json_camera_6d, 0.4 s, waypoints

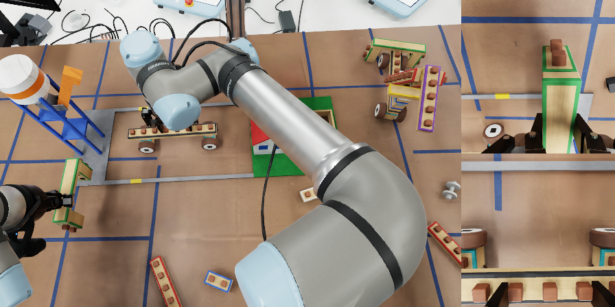R -152 -69 843, 6 41 91, 100 -6 -3, 77. L -390 107 694, 1 8 100, -100 4 1, 31. Camera 828, -5 -41 -91
{"right": {"position": [-0.152, -0.069, 0.843], "rotation": [-0.045, -0.908, 0.416, 0.997, -0.064, -0.032], "gripper": 0.077}, "left": {"position": [-0.390, 0.107, 0.694], "rotation": [0.041, 0.996, -0.077, -0.999, 0.042, 0.009], "gripper": 0.031}}

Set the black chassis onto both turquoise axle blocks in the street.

{"right": {"position": [-0.158, -0.074, 0.844], "rotation": [-0.047, -0.909, 0.414, 0.997, -0.066, -0.031], "gripper": 0.037}, "left": {"position": [-0.391, 0.107, 0.694], "rotation": [0.027, 0.997, -0.075, -0.999, 0.028, 0.016], "gripper": 0.000}}
